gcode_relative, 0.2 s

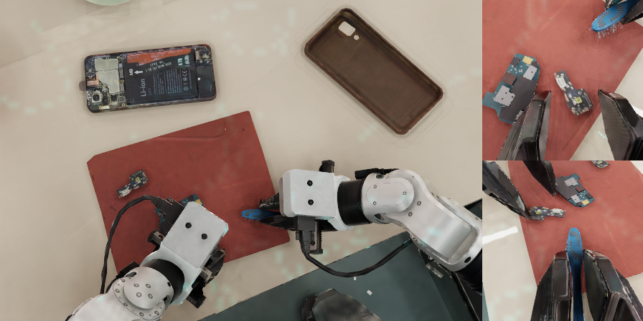R 241 -47 34, 31 78 -55, 92 -38 -2, 11. L 236 33 25, 30 -56 -77, -86 -50 3, 35. Camera 86 49 933, 24 -10 -97, -37 -93 0

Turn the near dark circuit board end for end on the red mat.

T1 G91 G1 X0.0 Y0.0 Z0.0 A0.0 B0.0 C0.0 S0.0
T2 G91 G1 X-3.6 Y-1.4 Z-1.9 A0.2 B-0.2 C14.1 S35.1
